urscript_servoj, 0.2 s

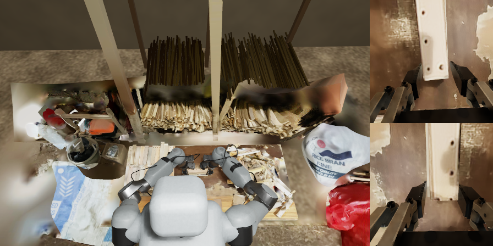R joints -32 55 -22 77 -23 -28 -68, 434 -156 39, 1 17 -99, 100 -1 0, 41. L joints 30 -77 25 -71 35 39 70, 433 -14 40, -1 -17 -99, -100 1 0, 41. Camera -95 -33 1542, 54 2 -84, 0 -100 -3
servoj([-0.5538, 0.9678, -0.3912, 1.3480, -0.4003, -0.4952, -1.1792]) # right
rq_move(150) # right
servoj([0.5150, -1.3516, 0.4403, -1.2388, 0.6165, 0.6791, 1.2273]) # left
rq_move(150) # left

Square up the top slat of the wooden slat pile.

servoj([-0.5495, 0.9588, -0.3898, 1.3705, -0.3995, -0.5089, -1.1918]) # right
rq_move(154) # right
servoj([0.5089, -1.3443, 0.4424, -1.2597, 0.6173, 0.6924, 1.2427]) # left
rq_move(155) # left
